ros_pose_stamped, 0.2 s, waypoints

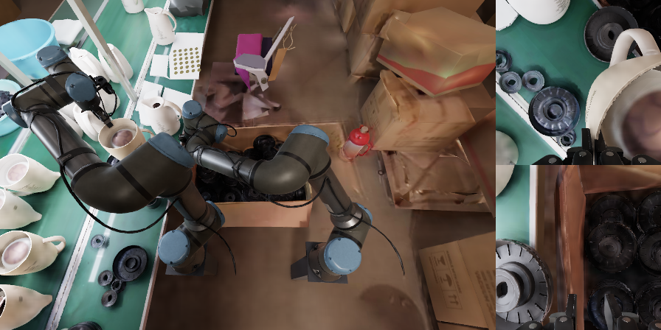R 506 331 92, 9 18 -98, 4 -98 -18, 28. L 449 620 328, -3 -5 -100, -65 -76 6, 5. Camera -120 22 1088, 47 3 -88, 5 -100 -1
right_pose: {position: {x: 0.5057, y: 0.3306, z: 0.0923}, orientation: {x: -0.995, y: -0.016, z: -0.045, w: 0.092}}
right_gripper: {position: 0.0284}
left_pose: {position: {x: 0.4489, y: 0.6200, z: 0.3281}, orientation: {x: 0.938, y: -0.345, z: -0.004, w: 0.029}}
left_gripper: {position: 0.0048}

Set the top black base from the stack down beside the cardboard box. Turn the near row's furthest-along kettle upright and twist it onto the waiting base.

right_pose: {position: {x: 0.5267, y: 0.2665, z: 0.1129}, orientation: {x: -0.963, y: -0.108, z: -0.176, w: 0.171}}
right_gripper: {position: 0.0282}
left_pose: {position: {x: 0.4729, y: 0.5611, z: 0.3241}, orientation: {x: 0.956, y: -0.291, z: -0.002, w: 0.030}}
left_gripper: {position: 0.0005}
